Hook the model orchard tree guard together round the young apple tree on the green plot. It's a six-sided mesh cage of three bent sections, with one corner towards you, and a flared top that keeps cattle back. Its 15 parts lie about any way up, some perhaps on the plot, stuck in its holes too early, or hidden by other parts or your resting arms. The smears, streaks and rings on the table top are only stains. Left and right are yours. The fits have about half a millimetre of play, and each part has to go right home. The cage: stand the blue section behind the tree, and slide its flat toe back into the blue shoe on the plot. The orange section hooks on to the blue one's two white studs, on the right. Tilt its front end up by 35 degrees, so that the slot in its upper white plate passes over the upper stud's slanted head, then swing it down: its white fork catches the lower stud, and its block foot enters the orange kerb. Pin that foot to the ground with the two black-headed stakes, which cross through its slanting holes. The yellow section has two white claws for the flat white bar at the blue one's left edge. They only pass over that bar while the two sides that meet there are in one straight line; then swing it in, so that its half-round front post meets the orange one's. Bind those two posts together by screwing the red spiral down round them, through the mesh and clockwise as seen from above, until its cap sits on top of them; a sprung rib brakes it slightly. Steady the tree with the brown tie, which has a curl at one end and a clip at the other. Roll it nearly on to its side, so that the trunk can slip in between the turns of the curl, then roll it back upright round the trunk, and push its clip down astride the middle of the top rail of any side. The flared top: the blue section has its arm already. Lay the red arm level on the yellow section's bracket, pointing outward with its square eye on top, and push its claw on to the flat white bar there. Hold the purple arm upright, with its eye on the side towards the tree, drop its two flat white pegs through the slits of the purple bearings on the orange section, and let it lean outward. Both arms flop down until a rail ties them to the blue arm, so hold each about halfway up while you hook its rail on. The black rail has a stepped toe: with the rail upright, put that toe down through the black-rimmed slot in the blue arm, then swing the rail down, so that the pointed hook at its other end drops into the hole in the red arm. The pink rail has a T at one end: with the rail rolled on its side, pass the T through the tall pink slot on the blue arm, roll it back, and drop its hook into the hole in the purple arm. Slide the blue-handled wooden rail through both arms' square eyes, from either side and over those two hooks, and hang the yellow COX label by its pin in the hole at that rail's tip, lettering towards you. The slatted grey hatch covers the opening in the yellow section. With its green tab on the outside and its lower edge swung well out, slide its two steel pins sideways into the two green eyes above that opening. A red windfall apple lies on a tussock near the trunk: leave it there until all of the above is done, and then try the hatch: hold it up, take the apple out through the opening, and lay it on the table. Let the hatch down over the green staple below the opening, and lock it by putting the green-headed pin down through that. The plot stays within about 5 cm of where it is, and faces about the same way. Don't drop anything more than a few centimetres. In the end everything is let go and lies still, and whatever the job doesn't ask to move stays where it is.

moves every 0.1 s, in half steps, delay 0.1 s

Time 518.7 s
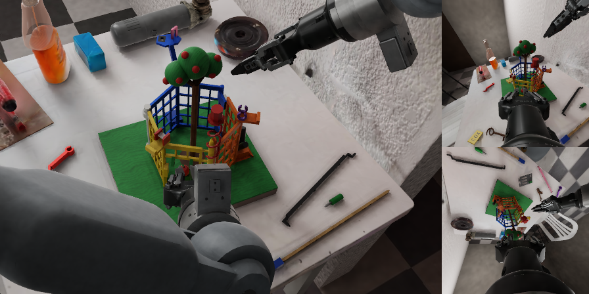C555 R518622379443580520442478421032e649572350 L499658358484559579599508515017e438558293

R509488494483518473500
R507488495485518472500e440412515
R497496494485520472500e429414513
R491504496485522472500
